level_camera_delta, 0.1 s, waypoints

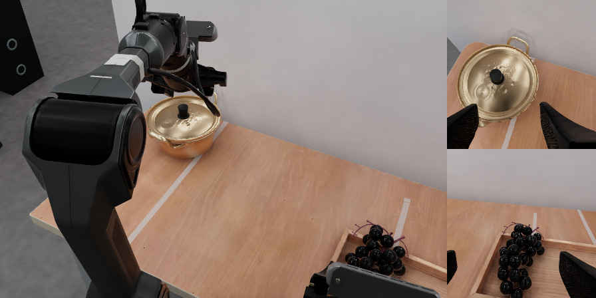R 199 517 312, 33 35 87, 94 -1 -35, 100. L -67 454 685, 10 81 58, 99 -2 -13, 61. Camera 651, 0 66 75, 100 0 0

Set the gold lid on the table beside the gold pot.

L488526535491497503499
